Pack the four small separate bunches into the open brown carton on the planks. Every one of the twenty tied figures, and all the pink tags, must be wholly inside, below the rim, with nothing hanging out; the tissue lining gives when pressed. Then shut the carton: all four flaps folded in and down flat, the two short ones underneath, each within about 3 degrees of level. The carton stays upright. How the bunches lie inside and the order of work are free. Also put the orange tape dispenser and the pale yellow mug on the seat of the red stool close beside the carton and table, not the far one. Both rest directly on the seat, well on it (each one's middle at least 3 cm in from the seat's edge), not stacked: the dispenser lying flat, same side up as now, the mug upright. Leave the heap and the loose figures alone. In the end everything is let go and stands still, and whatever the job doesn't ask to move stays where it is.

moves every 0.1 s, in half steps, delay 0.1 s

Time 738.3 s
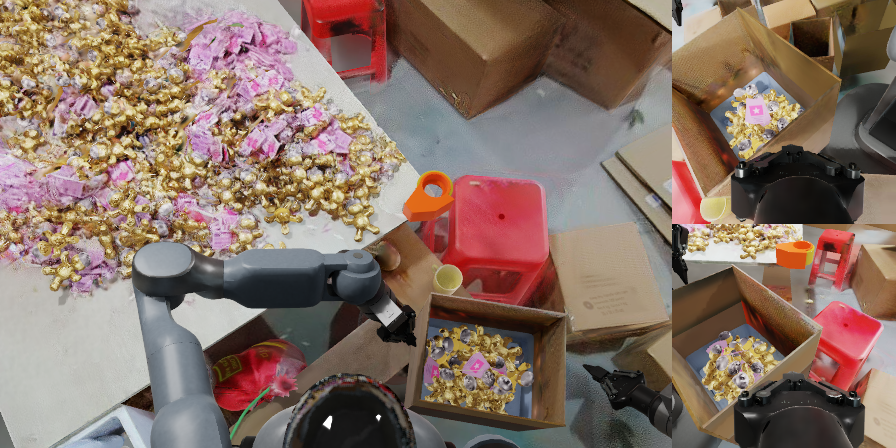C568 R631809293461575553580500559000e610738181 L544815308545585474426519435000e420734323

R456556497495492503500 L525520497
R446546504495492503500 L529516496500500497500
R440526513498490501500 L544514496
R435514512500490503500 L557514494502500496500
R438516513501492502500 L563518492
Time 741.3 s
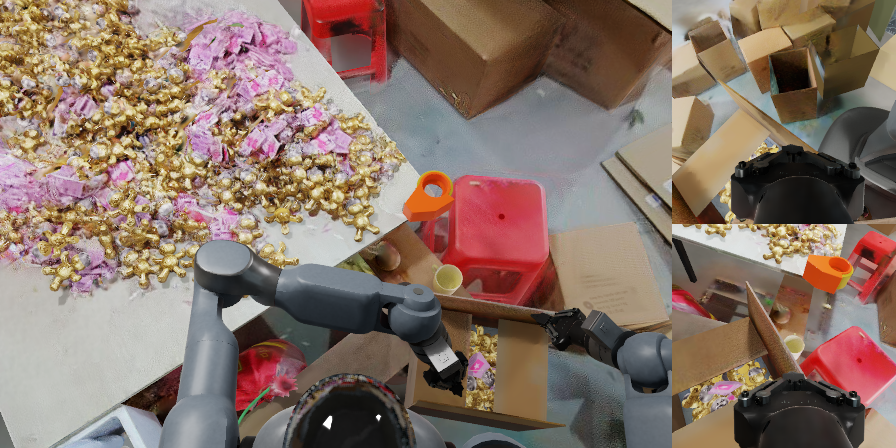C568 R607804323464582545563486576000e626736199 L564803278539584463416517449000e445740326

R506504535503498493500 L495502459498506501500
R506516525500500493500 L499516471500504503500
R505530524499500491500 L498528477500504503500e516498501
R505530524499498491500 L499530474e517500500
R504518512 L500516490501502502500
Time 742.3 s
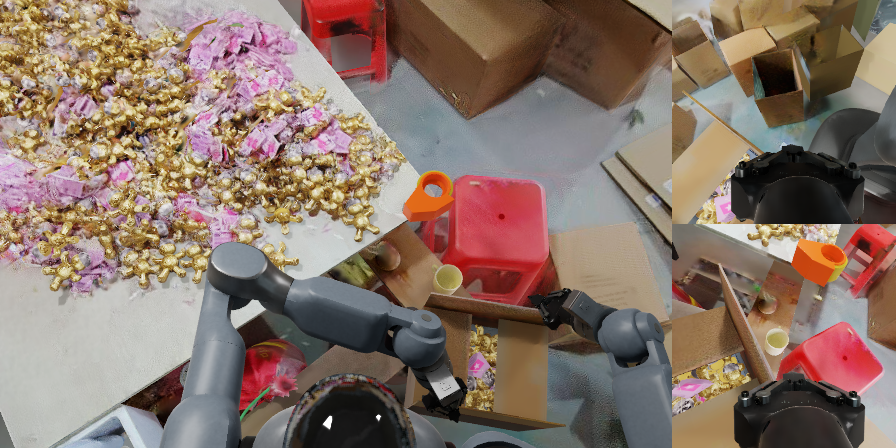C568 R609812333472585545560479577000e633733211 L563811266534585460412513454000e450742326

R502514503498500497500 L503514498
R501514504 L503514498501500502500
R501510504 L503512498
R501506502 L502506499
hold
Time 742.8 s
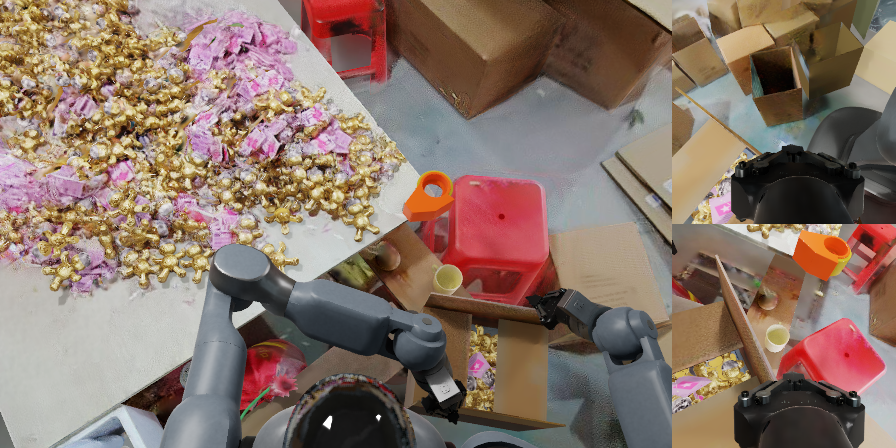C568 R609815334473586544560479577000e633732212 L562814266533586460412513454000e450743325

L504500502
L504500502
L504500502
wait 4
R496510474496500498500 L504510526504496502500
R491520450492500499500 L509520550507492503500
R485520432488500501500 L511518566510488503500
R487514431487500499500 L509514567510488503500
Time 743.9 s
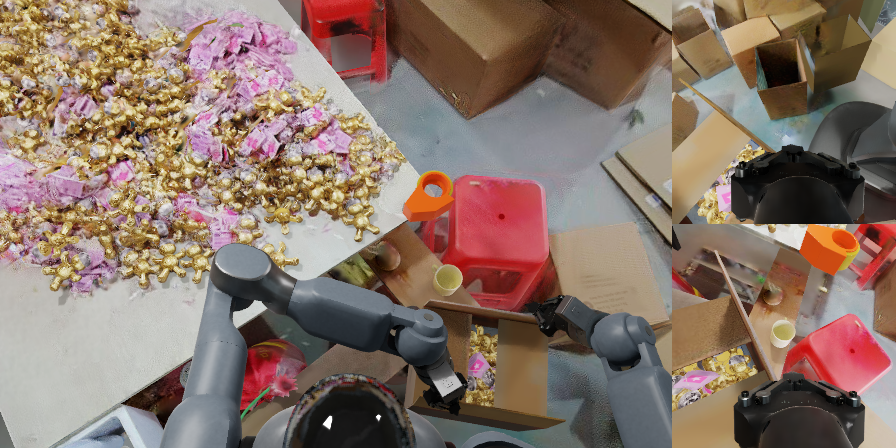C568 R608817328474588541560481578000e632732209 L564817272534587465414514451000e451743326

R488516435488500501500 L509518567510488503500
R486522436490500503500 L510522569508488501500
R489534439491500501500 L508532563507488503500
R489540444491500501500 L505542558506488501500
R489548451494502502500 L504552546503488500500
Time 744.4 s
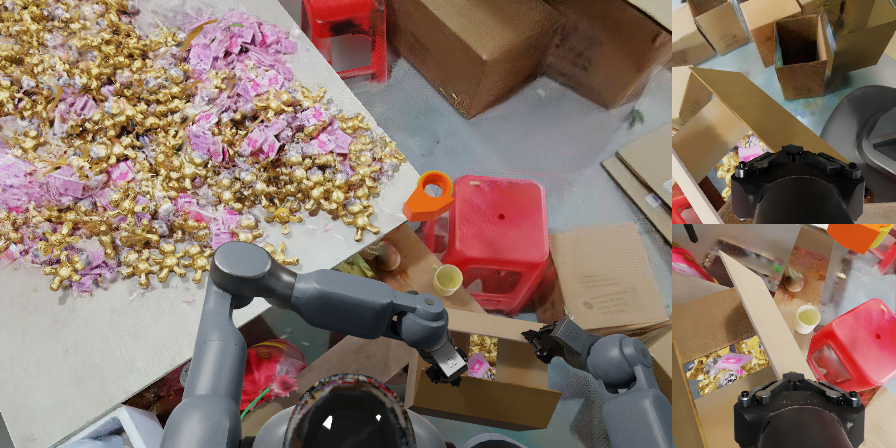C568 R605823313474591533560489579000e628732201 L567822288536590475419516444000e451742326

R493550459496502501500 L501554536501490502500
R495536472 L499538523501494502500
R499532481 L499532516501496502500e497526490
R500532486498502501500 L500530510500496500500e498528487
R498530487 L499526506
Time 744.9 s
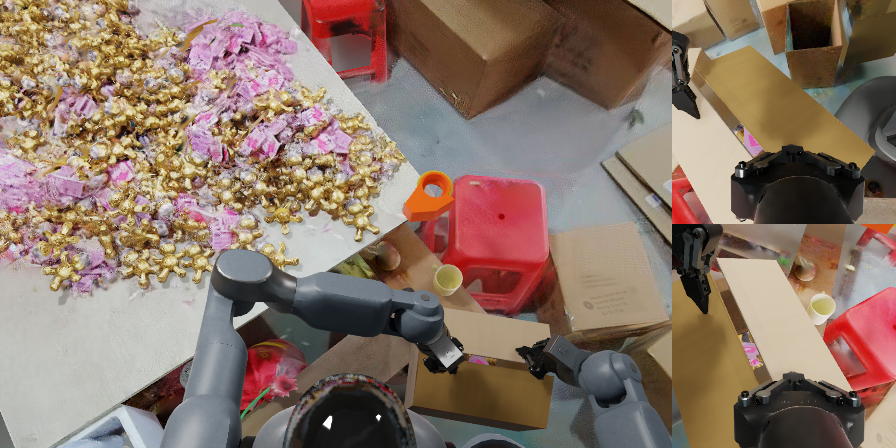C568 R604833306473591531560491579000e627732198 L568832295537591479423517439000e450747324

R501522494 L499522508500496500500
R501520494 L497522507
R502518496 L495522503
R500514497 L497516502
R500514497 L498514501501498502500
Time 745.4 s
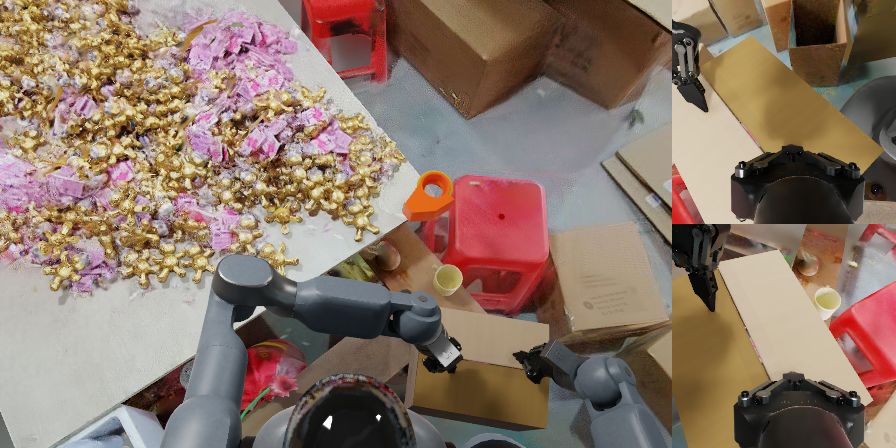C568 R604838304473591530561492579000e627733199 L568837296537590479424517437000e450750322

R500514497 L498516501e499522488
R500516497 L497518500e498524487
R502512499500502500500 L498512497
R502506499 L497506502
R501506494 L496506501
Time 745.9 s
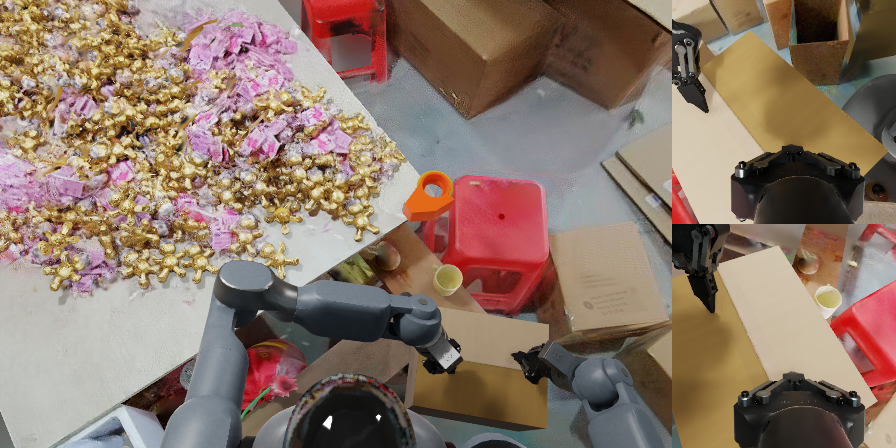C568 R604840305473591531561491579000e627734199 L568840296537591480424517437000e450753320

R501506494 L494506502
R501506494 L494506502
R501506494 L494506502
R501506494 L494506502
R501506494 L496506501
R501506494 L496506501
R503506493 L494506502
R501506492 L494506502
R501506492 L496506501
R503506493 L496506501
R503506493 L494506502
R502490496 L484478502497500500500
R503476500 L472450503496502498500
R501474504 L478446504
R500464510501498502500 L470432499498504494540
R501452512 L450416496495506493540
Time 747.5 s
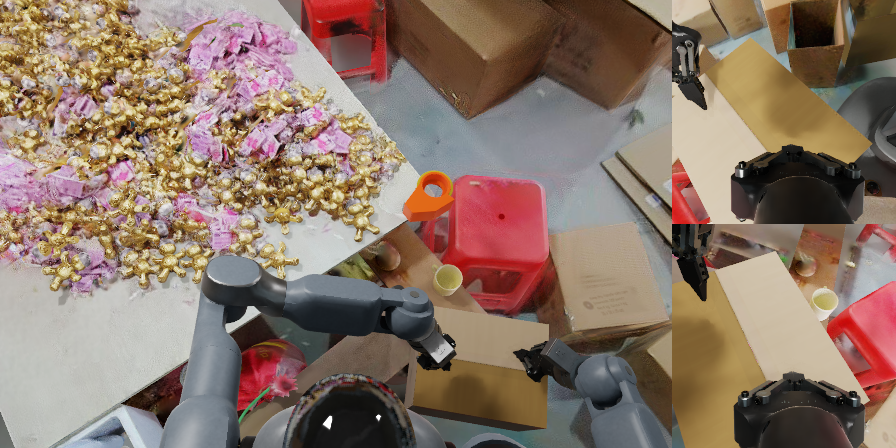C568 R604836305473591531561492579000e627734199 L563832296538590478424517437004e443750322

R506440518504498502540 L439404504495506493540
R503440518504498502540 L437408498495506493540
R506442518504498502540 L430414498498506494540
R504442519503498500540 L427416498498506494540
R507442520504498499540 L426416496498504494537
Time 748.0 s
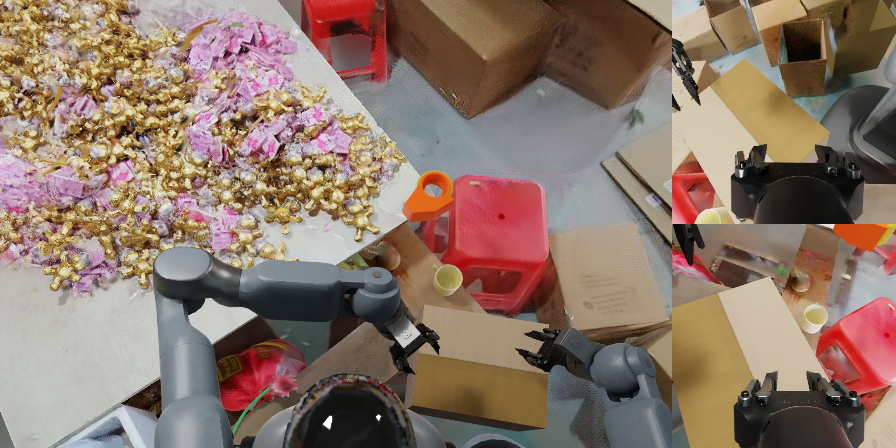C568 R605823310470590532560491579040e627732198 L549813297541587473423517439067e426741323

R505440521506498501539 L426416499501504494524
R505442521504500502523 L426416496501504494512
R505442521504500499511 L427418498501504494500
R505440524504498499500 L426418499
R505442524506498501500 L427418501502502496500
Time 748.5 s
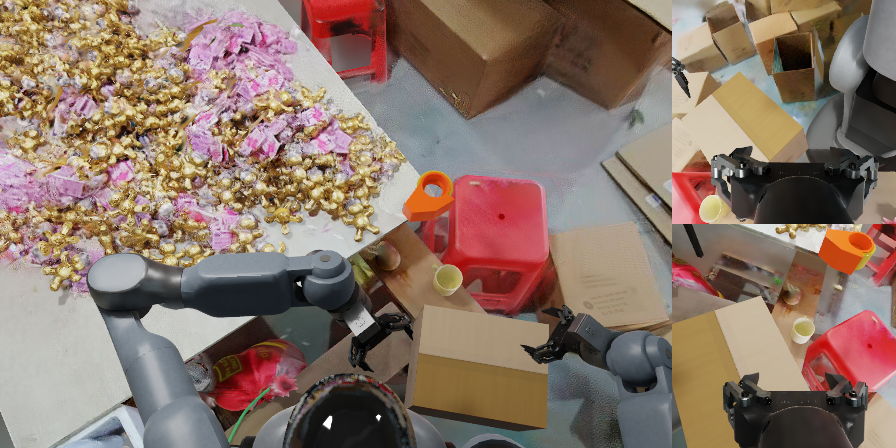C568 R606807315469588535559489580090e627731199 L527791298544585471422520440103e403729316

R506458518 L448440500504502495500
R504478509 L472464498
R501486504 L481476494
R501488504 L484480499e483476490
R501490504 L487484499e486476490
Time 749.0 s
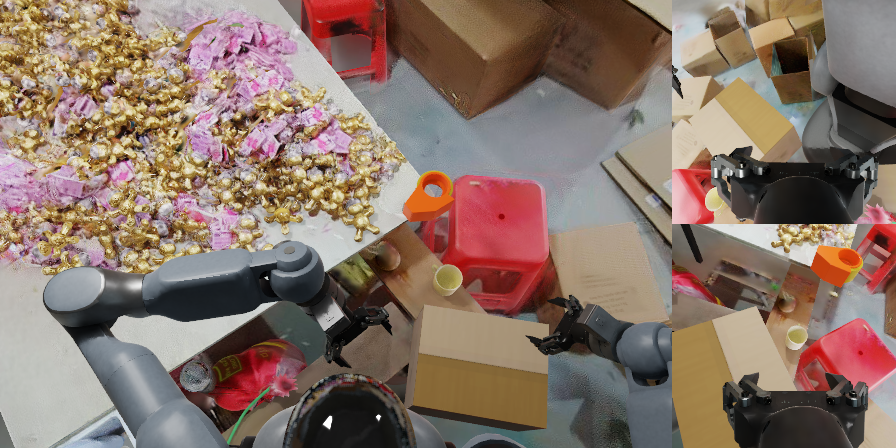C568 R607800318469587537559487580090e628731200 L517780298545585472422522441103e392723309

R501490502502500499500 L489488498
R501492502 L490488497
R501492502 L488486497502500499500
R501494502 L489486498
R501494502e503488500 L493490497
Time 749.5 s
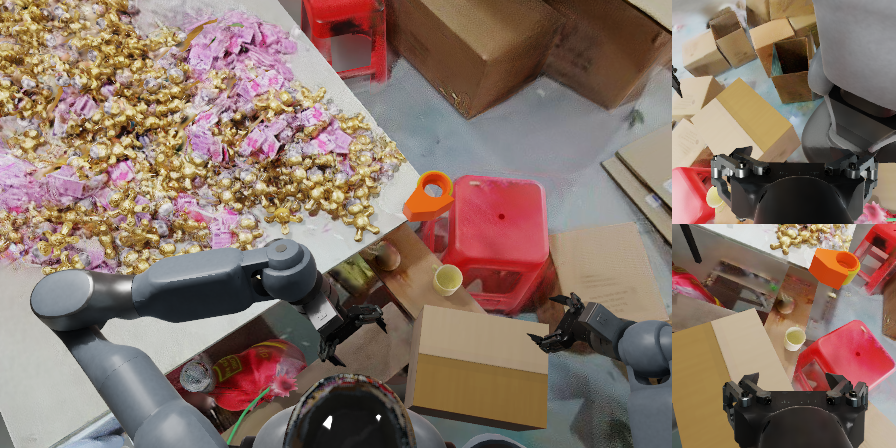C568 R607798319469587538559486580090e629731201 L515777298546585473423523441103e389719307

Re502488499 L498494497
L500496497
hold
hold
hold
hold
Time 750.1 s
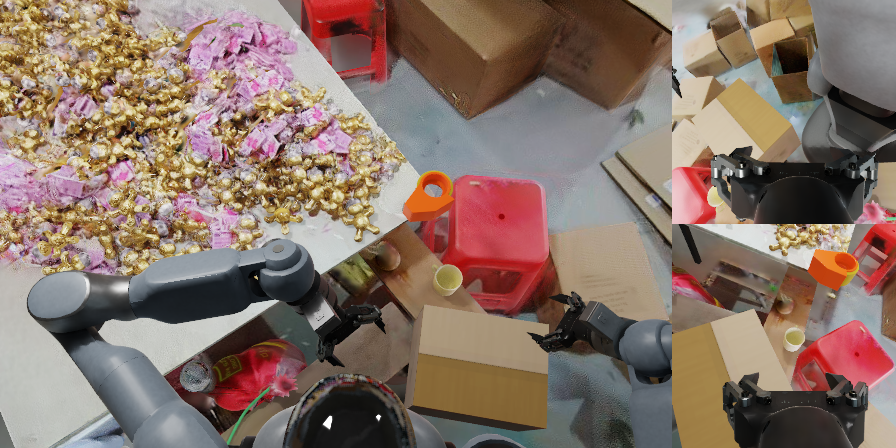C568 R607797319469587538559486580090e629730201 L514777298546585473423523441103e389719307

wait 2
R497502502501500502500e499504498
R493504510503500505500e498508501
R487506519506504508500e499516506
R482510530505506511500e498524511
R474512539506508515500e498532518
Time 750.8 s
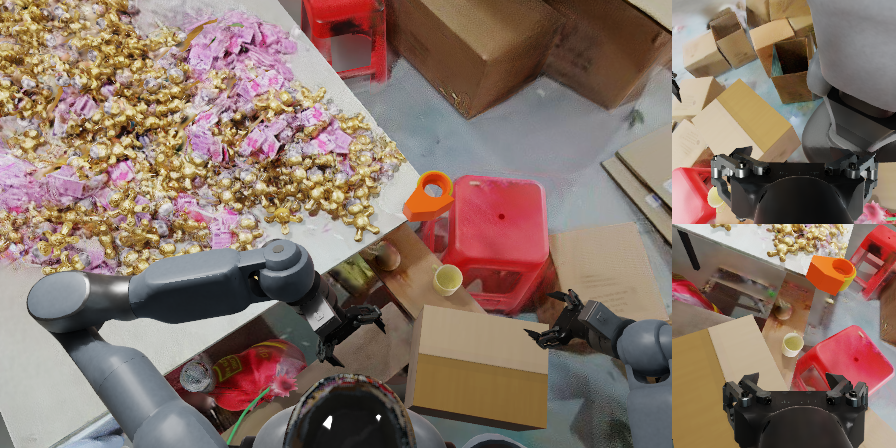C568 R605798322466585541560486579090e629732202 L514777298546585473422523441103e389719307

R467514550509508516500e500536524
R462516557508508519500e499540530
R457516563508510521500e498544536
R454516570510510520500e497546541
R448516574510510520500e499546547
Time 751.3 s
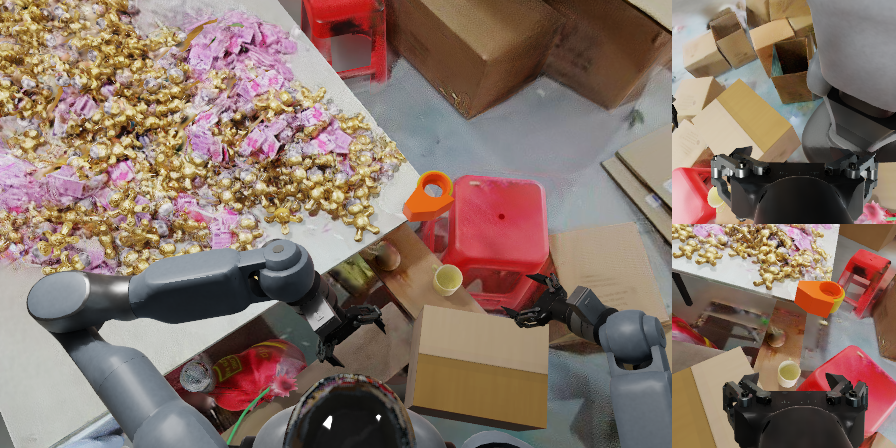C568 R595802336457575549567491573090e629741209 L514777298546585473422523441103e389719307

R443514578508510521500e500544554
R439514580505508521500e500542562
R439514580504508519500e499538567
R439512580504508517500e498532570
R437512577502506513500e500526572
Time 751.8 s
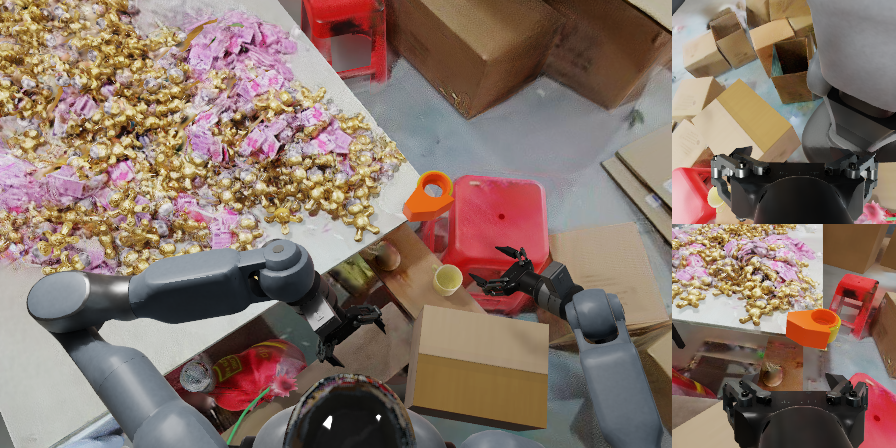C568 R580805356449564558574499567090e629751224 L514777298546585473422523441103e389719307

R439512573500504510500e499520574
R444512572500504507500e499514574
R450512568501504504500e500508572
R455512561500504503500e498502570
R462510557498504501500e499496567
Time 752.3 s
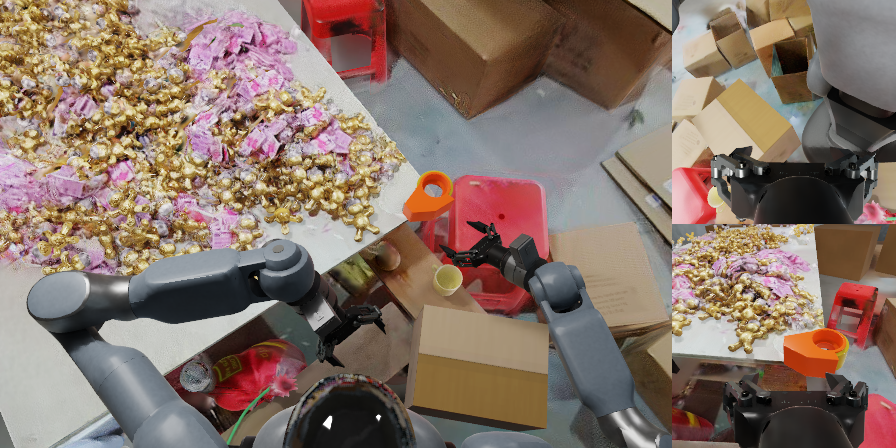C568 R565808374447559560577504564090e629754242 L514777298546585473422523441103e389719307

R468512552499504498500e500492562
R477510546499504496500e498490556
R482508540e498490548
R487506534498504497500e499488543
R493506527e499490533
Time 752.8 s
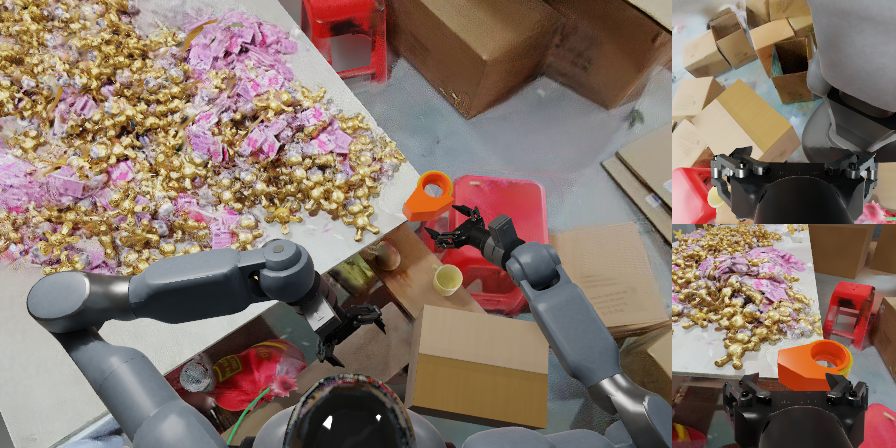C568 R559811385450561562579503561090e629752255 L514776298546585473422523441103e389719307

R494504519499502496500e499492523
R499504513e500496514
R498502504e500498507
hold
hold
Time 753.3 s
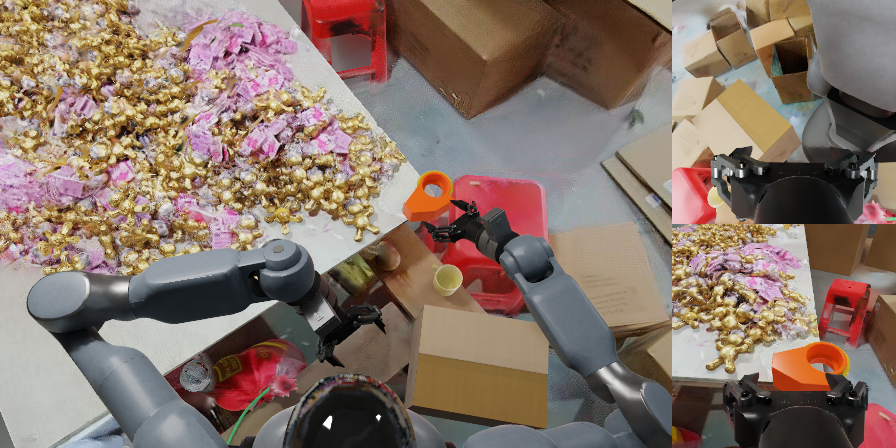C568 R558812389452562562580502560090e629751260 L514776298546585473422523441103e389719307

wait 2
R488508518495496496500
R478516535490494490500
R473524544490494490500
R473532541489494491500e472498571
R486526522491498494500e488486548
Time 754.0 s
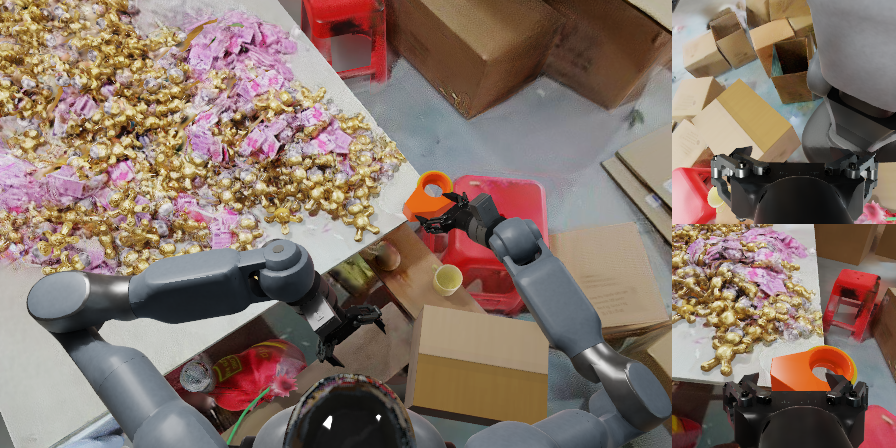C568 R553816395454569556577501563090e624753269 L514776298546585473422523441103e389719307

R491520521495500496500
R490528520495500496500
R481530518495500496500
R491518511e493488525
R495514511498502497500e499482523
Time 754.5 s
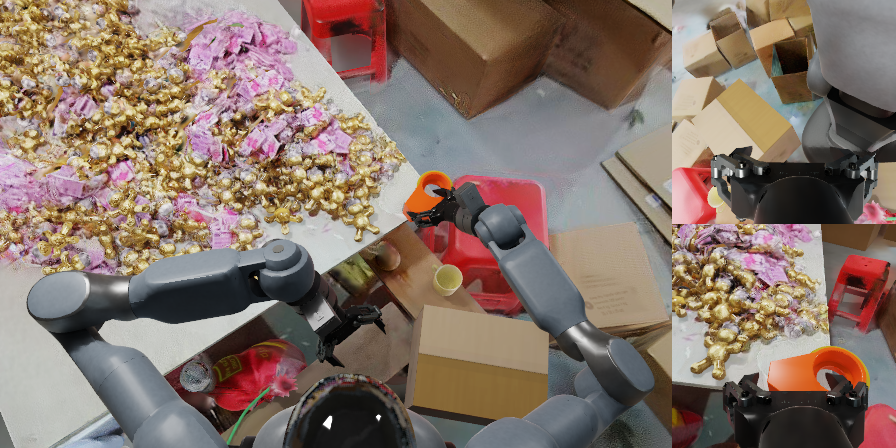C568 R549822400455573552577502564090e620753279 L514776298546585473422523441103e389719307

R500514510
R494514509
R492514506
R493512507e498486518
R493512507e500482520
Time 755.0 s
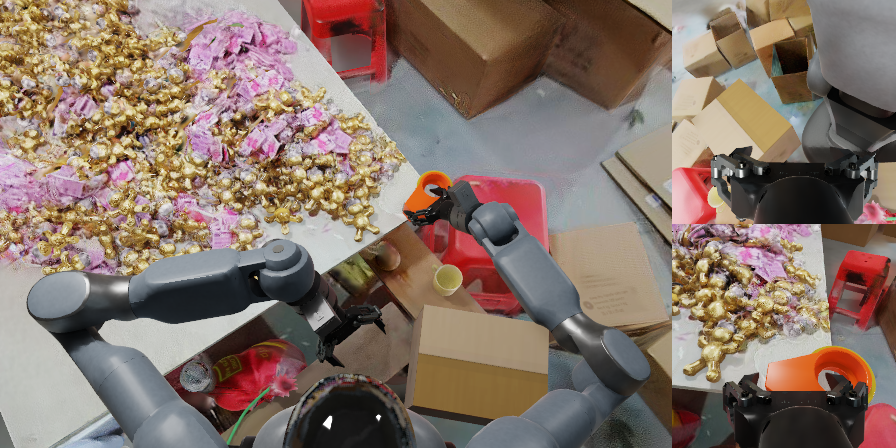C568 R548825402457574552578501563090e618751283 L514776298546585473422523441103e389719307

R499512508
R502506506499500498460
R498502501497500500460
R500500500499500498460
R499504498500500500460
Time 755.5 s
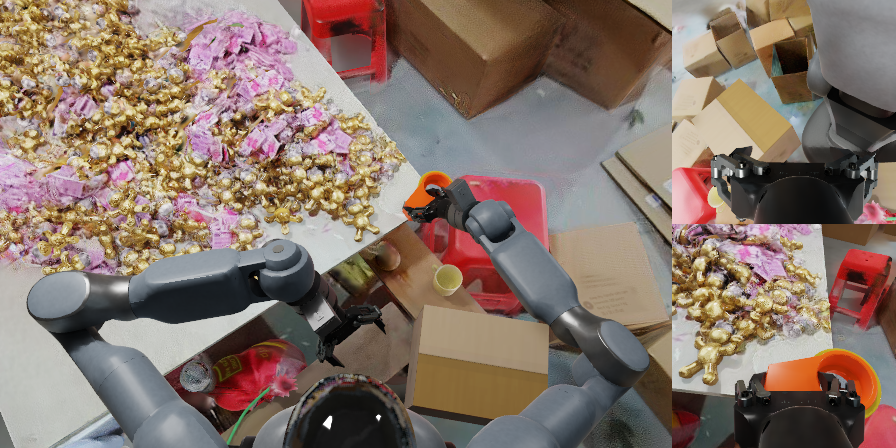C568 R547826403457574552578501563070e618749285 L514776298546585473422523441103e389719307

R499504498500500500460
R499502498500500500460
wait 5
R511470495497490500490
R520436490497482500490
R552432504504490499490
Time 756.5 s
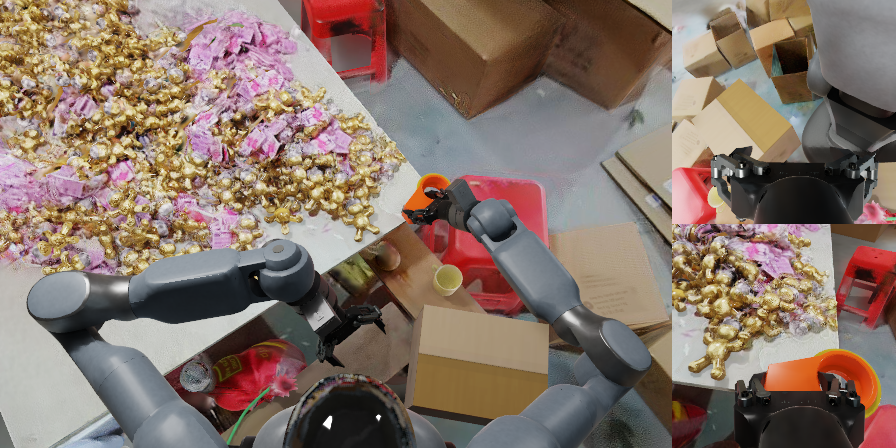C568 R548824401454575547574503567070e619747285 L514776298546585473422523441103e389719307

R565450508504498499490
R569484497502502499490e528462485
R571488503503506500490e526464484
R577502504502510499490
R572510505502512499490
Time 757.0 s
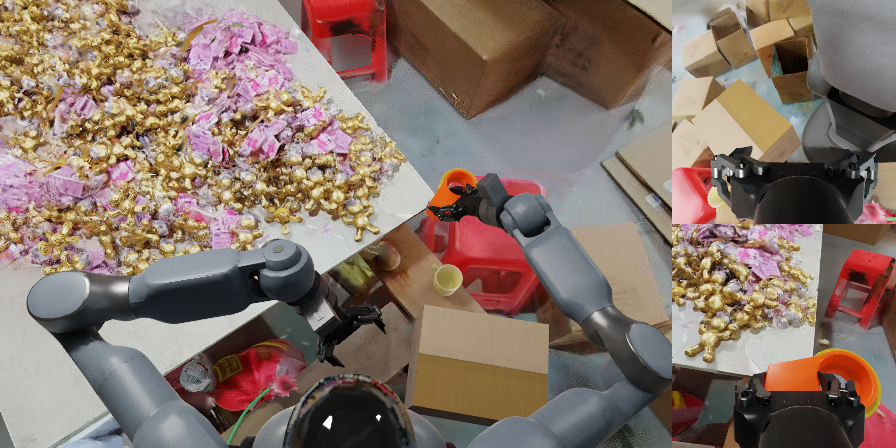C568 R563818400455575548574502567070e626739281 L514776298546585473422523441103e389719307

R566520502503512500490
R566526502503514500490
R565530505502516499490
R562530505502516499490
R560532504501516502490
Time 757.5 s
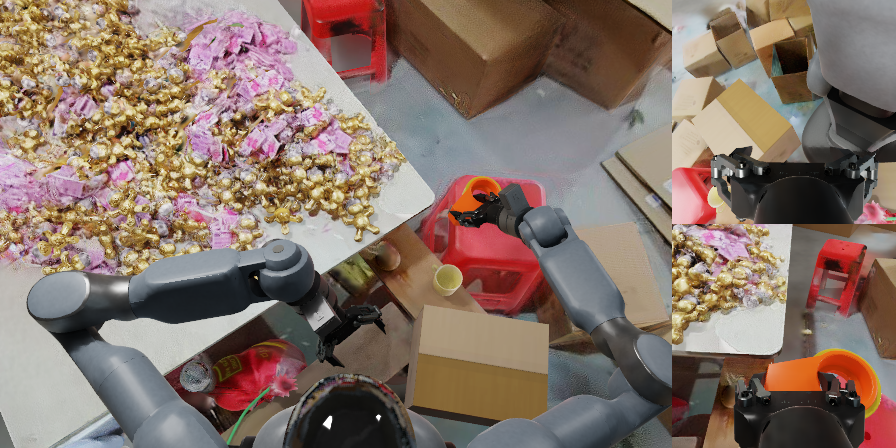C568 R579827399461576553581501558070e628740277 L514776298546585473422523441103e389719307

R562536505501516502490
R562538505503516500490
R558536505503516500490e499506496
R553538506502516499490e497508500
R553540506502518499490
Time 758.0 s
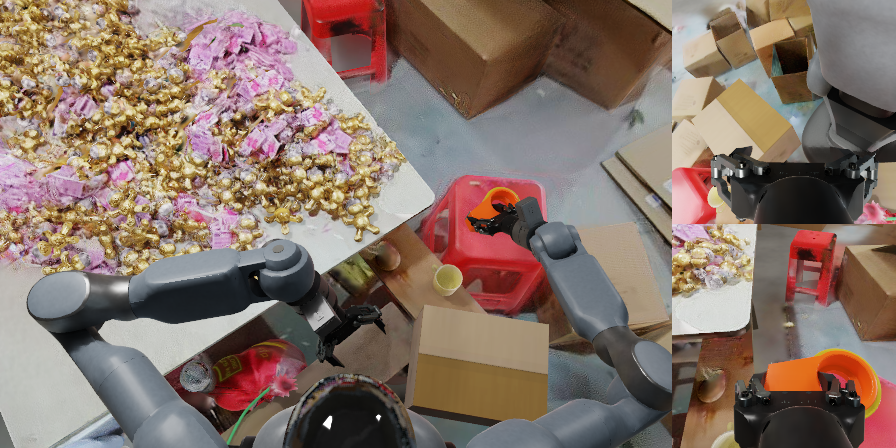C568 R591836399467575557588502548070e628742274 L514776298546585473422523441103e389719307

R552540504501518502490
R554540503501518502490
R557538508502520499490
R555540508502520499490
R553540506503520500490
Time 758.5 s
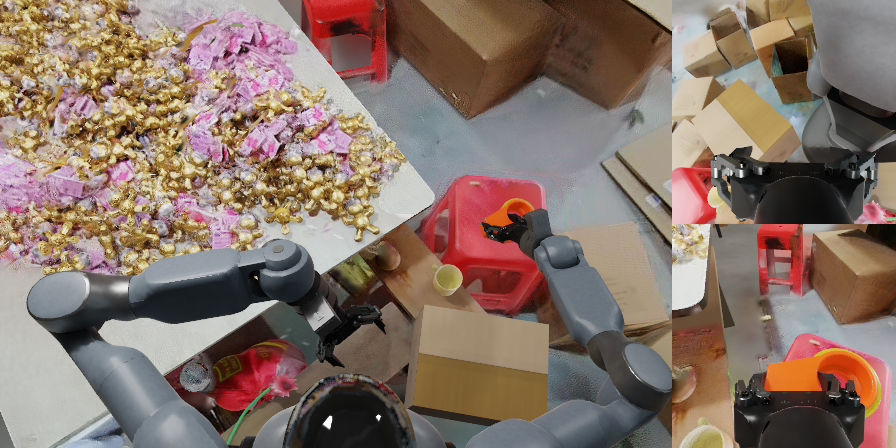C568 R606850399478576562595501532070e625747274 L514776298546585473422523441103e389719307

R556540506503520500490
R556542506502522499490
R555542508502522499490
R549546507503522500490
R551548506503524500490
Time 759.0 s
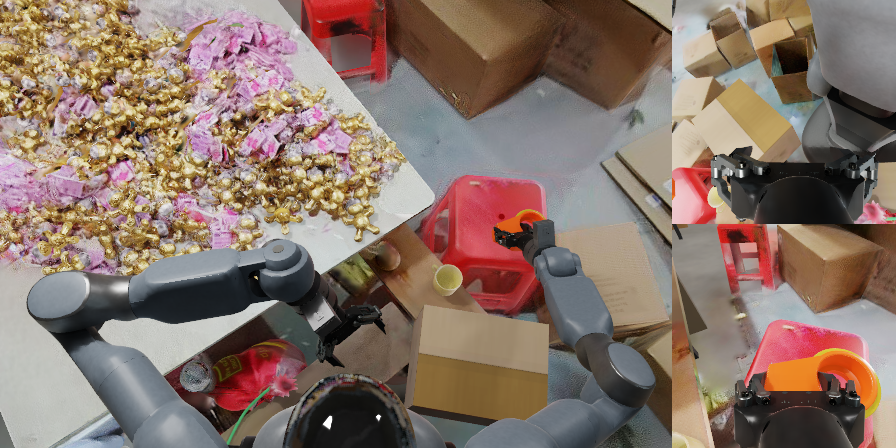C568 R616861399488576564599501516070e621753275 L514776298546585473422523441103e389719307

R545552505502524499490
R540554508502524499490
R526530509502514499490
R520526508502514499490
R523528511503516500490
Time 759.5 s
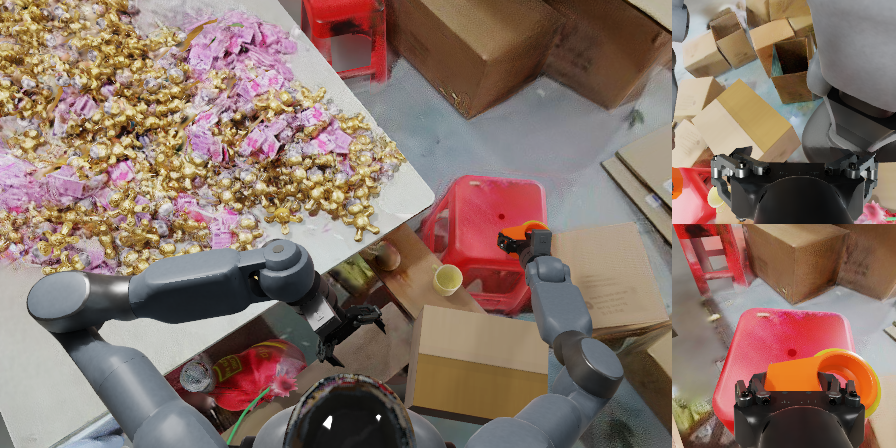C568 R624875399500576565600501499070e612762280 L514776298546585473422523441103e389719307

R510532510501516502490
R513514508502510499490
R517504513503510498490
R512506513504510499490
R502510513503510500490
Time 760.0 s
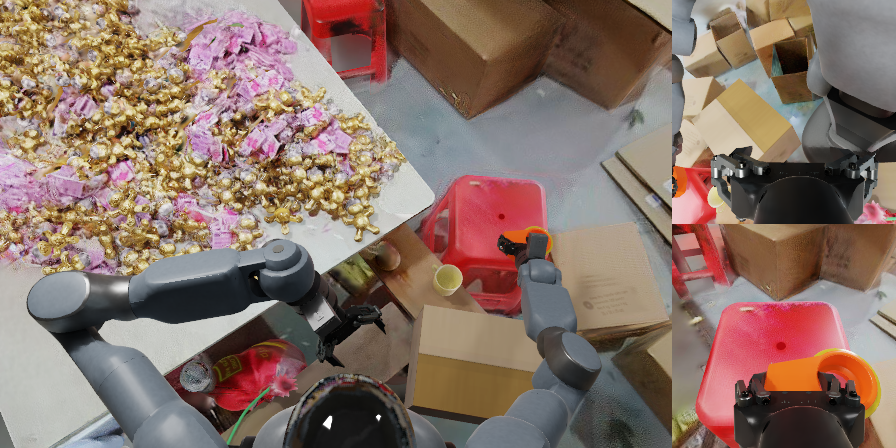C568 R627883399508575565599501487070e604767284 L514776298546585473422523441103e389719307

R508506511503508500490
R511502512503508500490
R511498512502506499490
R507498513502506499490
R507500513504506499490
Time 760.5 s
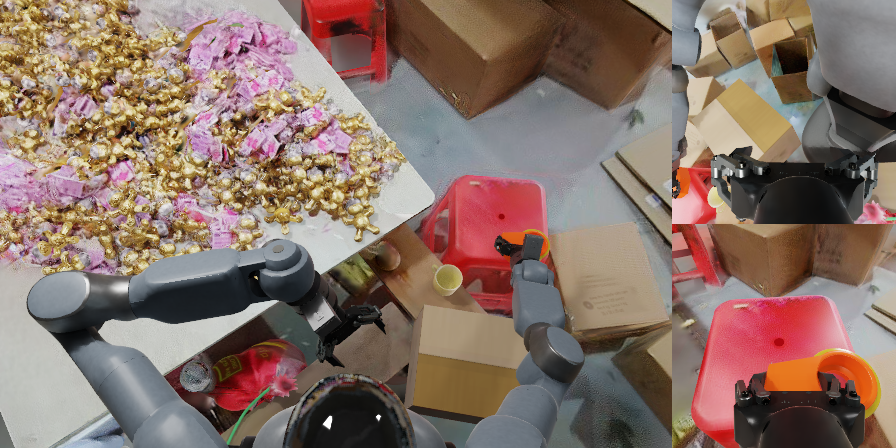C568 R627887400511576564598501481070e598769287 L514776298546585473422523441103e389719307

R505500511504506499490
R509496509
R507492507
R505492507
R505492507
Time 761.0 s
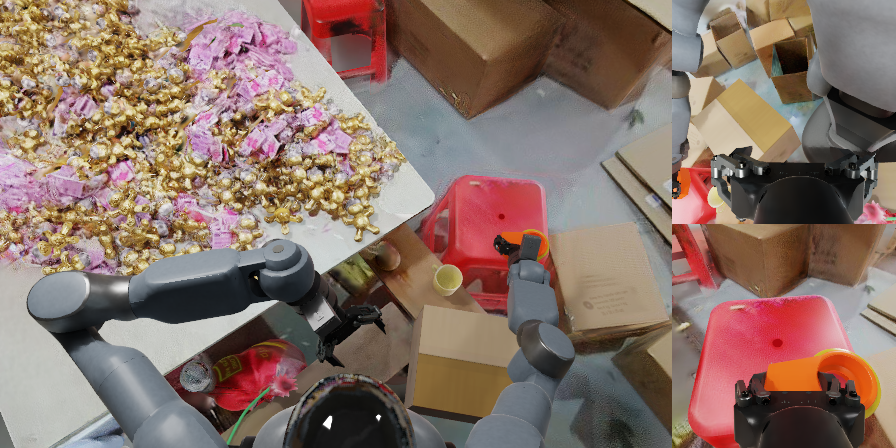C568 R627888400513575565598501479070e595770289 L514776298546585473422523441103e389719307

R507492507
R506492505
R502494506
R498496504
hold
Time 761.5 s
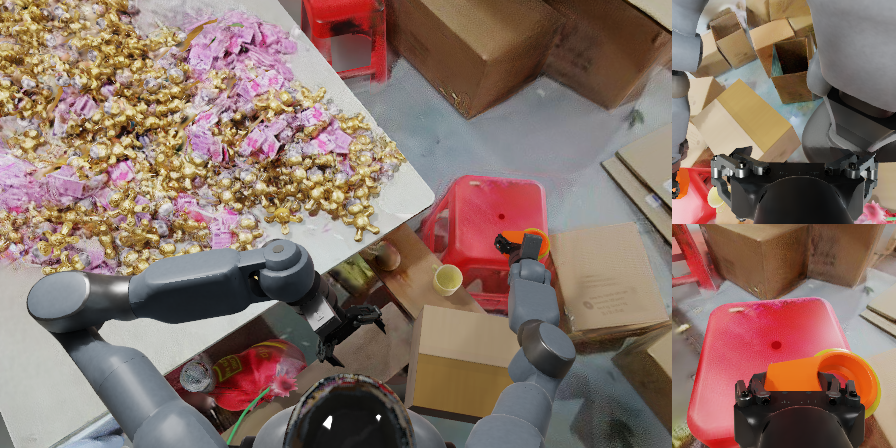C568 R628887401514575565598501478070e595769289 L514776298546585473422523441103e389719307

hold
hold
R503500500500500500518
R503500500500500500518
R500500500500500500516
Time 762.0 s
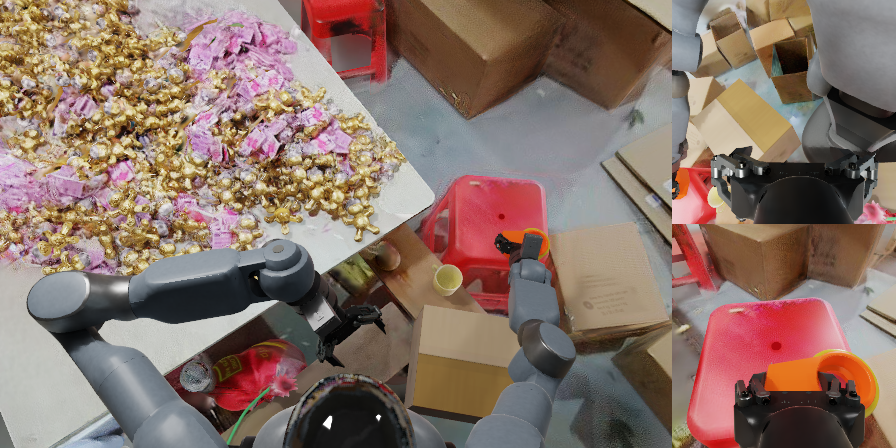C568 R628887401514574565598501478076e595769289 L514776298546585473422523441103e389719307

R494504499498498501506
R496504498
hold
hold
R498490494500496500500
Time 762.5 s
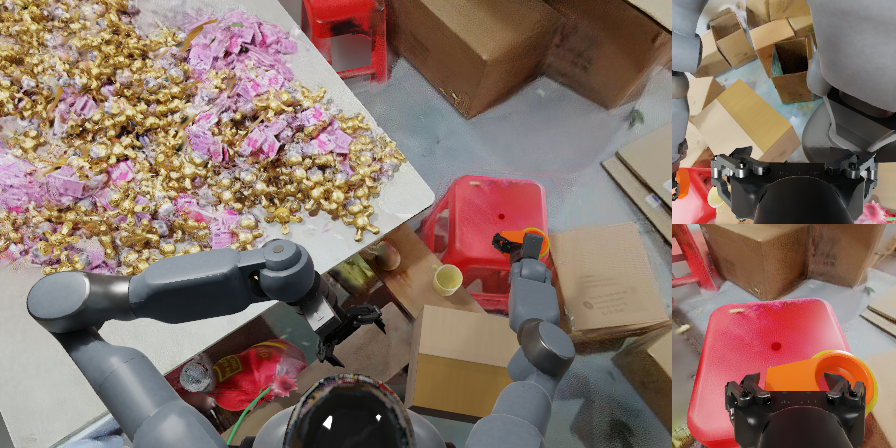C568 R628887401513575565598501479087e596769289 L514776298546585473422523441103e389719307

R497480490500494500500
R497472482498490501500
R487466482500488503500
R488454477500488503460
R486450470500486503460
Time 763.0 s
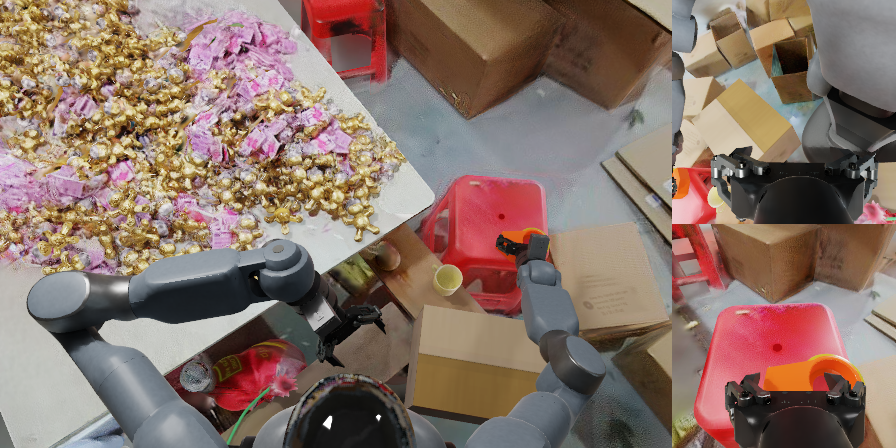C568 R628880398509575565599501485082e608765280 L514776298546585473422523441103e389719307

R485436469501486502466
R486430463500486500485
R486426463498488501495
R486426463500488500500
R488456479500492500500
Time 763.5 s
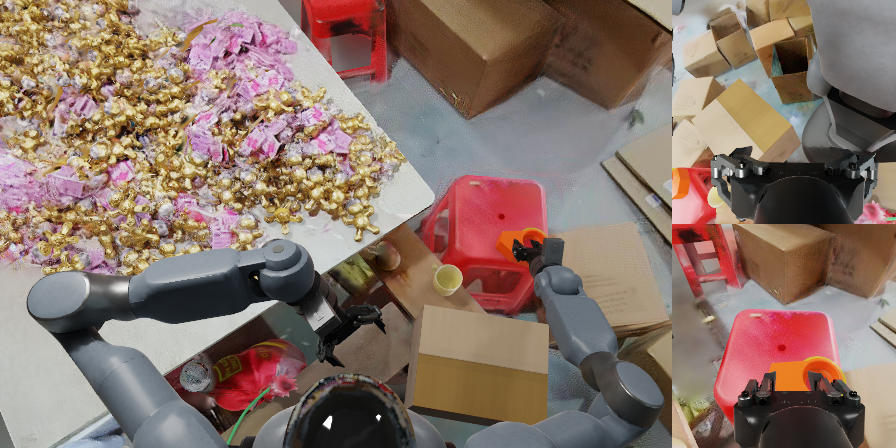C568 R628864389503575566600500495044e624754267 L514776298546585473422523441103e389719307

R491488491
R490502500
hold
hold
hold
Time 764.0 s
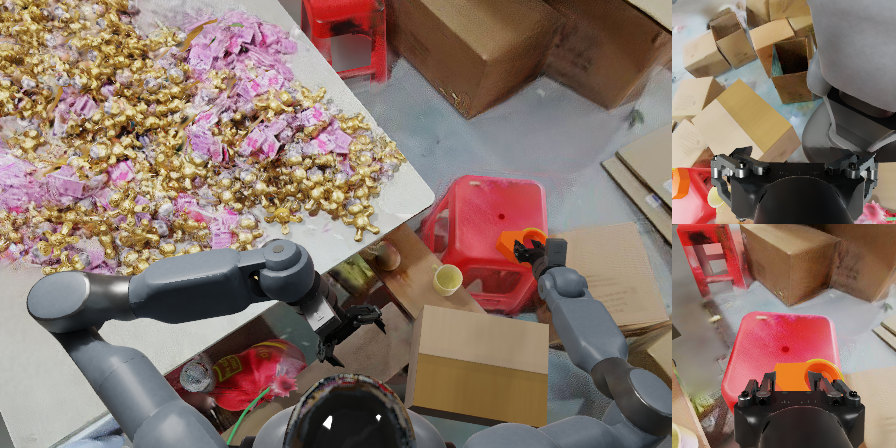C568 R627860387501576565600500498044e628750264 L514776298546585473422523441103e389719307

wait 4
R483500497500492500500e502496499
R437500488500468497500e507486500
R386502464497442495500e514474502
R357510430492426496500e517466503
R356520399488422497500e516466501
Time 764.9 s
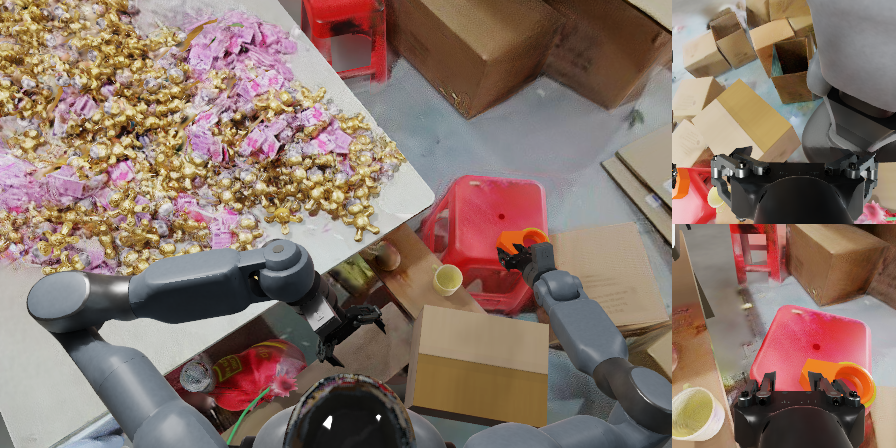C568 R610861381484577561596499527044e629748264 L514776298546585473422523441103e389719307

R387524387486432498500e514470500
R433514417489456498500e510478500
R478502466496484498500e504490499
R498496497
hold
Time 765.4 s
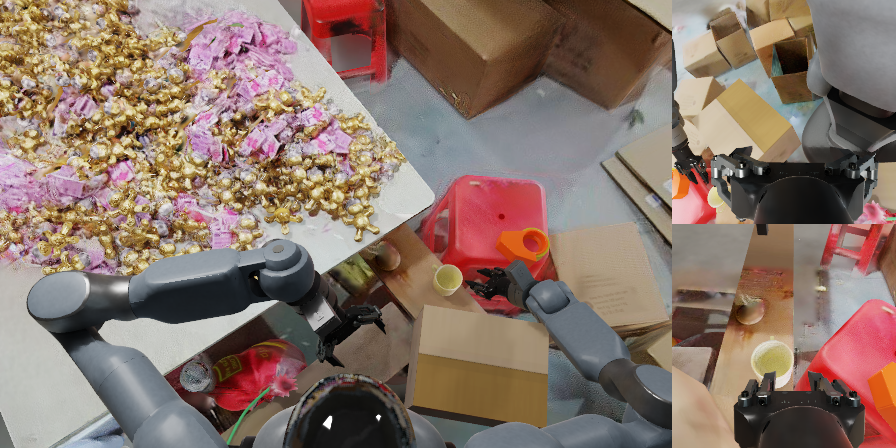C568 R590865362463582544578502563044e632743264 L514776298546585473422523441103e389719307

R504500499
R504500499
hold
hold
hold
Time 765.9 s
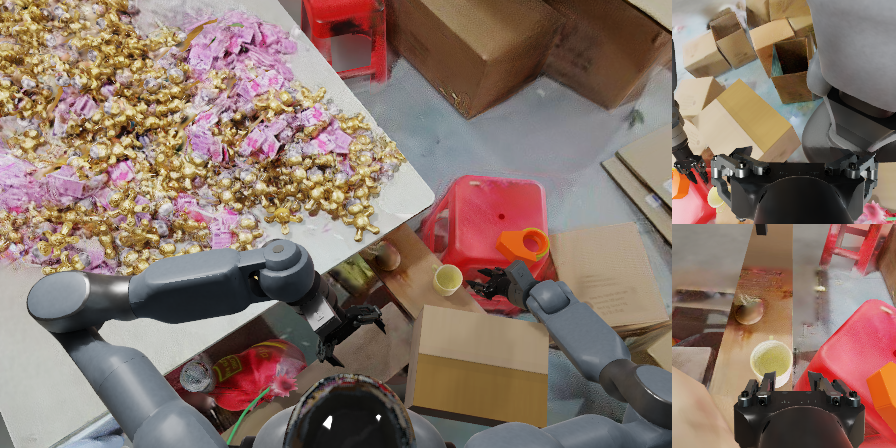C568 R590865362463582544578501563044e632743264 L514776298546585473422523441103e389719307

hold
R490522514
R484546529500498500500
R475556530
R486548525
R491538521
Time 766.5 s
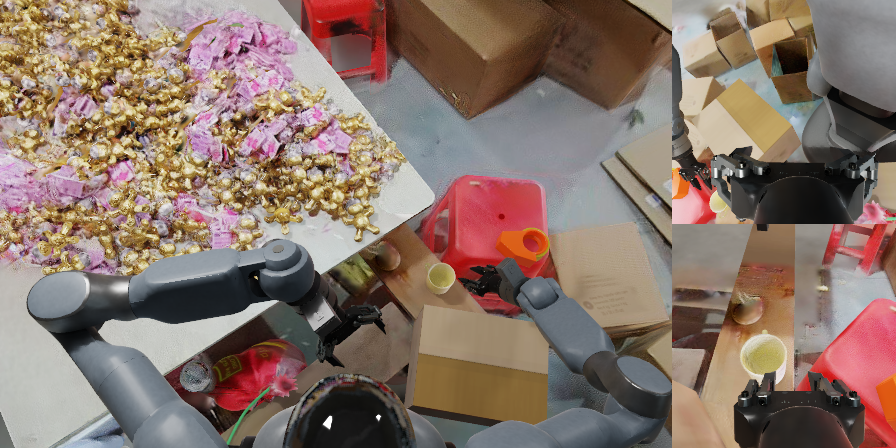C568 R587872366463582544577501564044e627749269 L514776298546585473422523441103e389719307

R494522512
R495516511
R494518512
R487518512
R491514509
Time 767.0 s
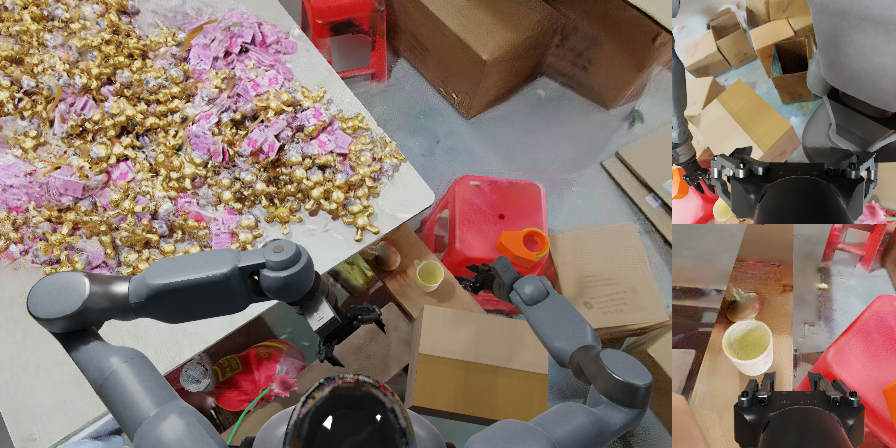C568 R585879370463582544578501563044e622754273 L514776298546585473422523441103e389719307

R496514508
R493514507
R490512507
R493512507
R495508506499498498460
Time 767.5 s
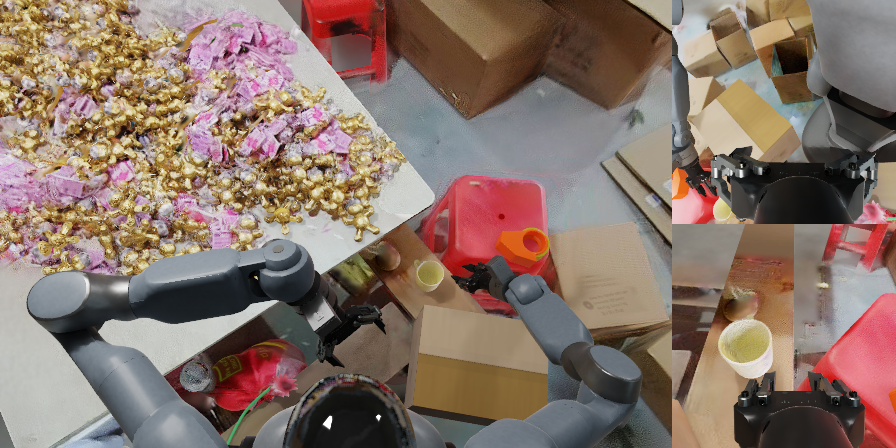C568 R584883371463582544578501563044e619756275 L514776298546585473422523441103e389719307

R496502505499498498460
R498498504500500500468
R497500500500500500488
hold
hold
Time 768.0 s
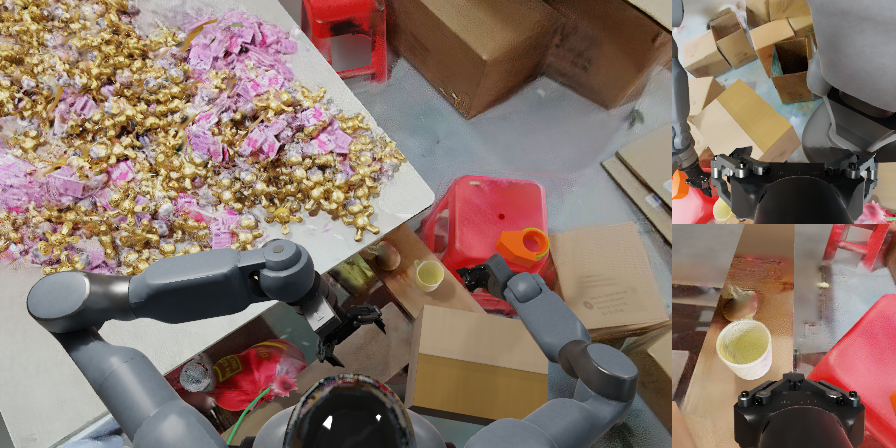C568 R583883372463582543577501564000e619756275 L514776298546585473422523441103e389719307

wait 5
R490468490501498502540
R482434481502498506540
R474412477503498508535
R464408474503496505516
R468444483502496503505
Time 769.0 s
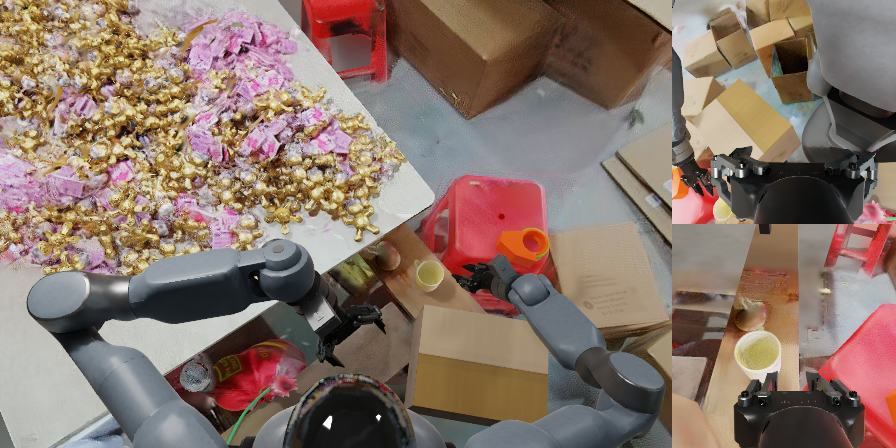C568 R582873369462581544577502564038e625751271 L514776298546585473422523441103e389719307

R480476497
R495494503
R501496504
R501496504
R501496504
R502498503
hold
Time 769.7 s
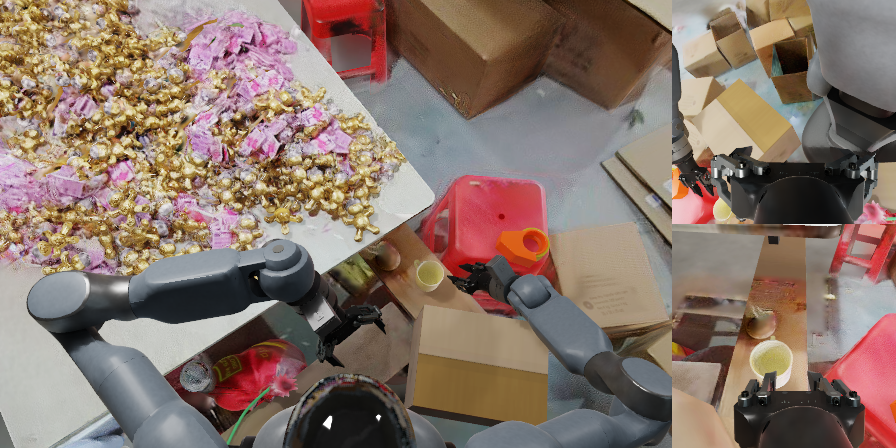C568 R578866366460581544576503565042e628747268 L514776298546585473422523441103e389719307

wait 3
R489522513499502498500
R477544526498502497500
R476534517
R487532512498502497500
R493538515
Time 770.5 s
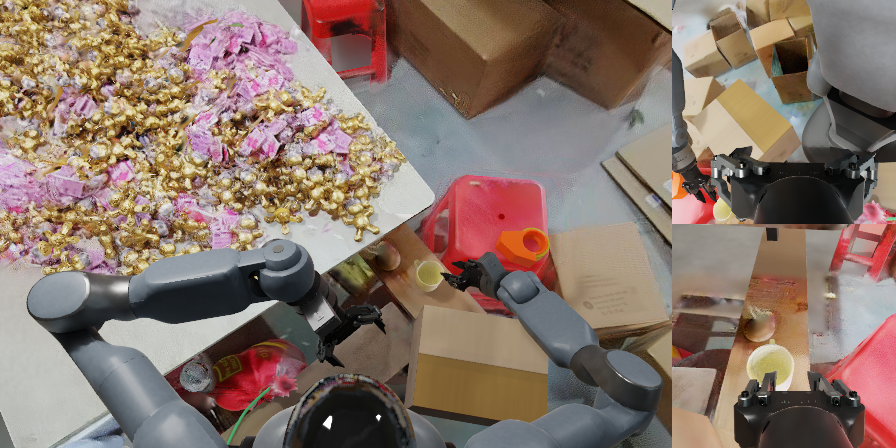C568 R575872370461581544577502564042e624751272 L514776298546585473422523441103e389719307

R476538515
R489524508
R495518506
R490520507
R487520507
